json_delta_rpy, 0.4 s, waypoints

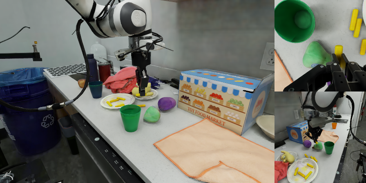R 578 76 113, -1 -3 -100, 54 84 -3, 12. Camera 163 -340 351, 63 68 -37, 73 -69 -2

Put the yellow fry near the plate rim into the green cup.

{"arm": {"position": {"x": -74.5, "y": -35.4, "z": 3.5}, "rotation": {"roll": 2.0, "pitch": -0.2, "yaw": 0.8}, "grip": 0.00}}
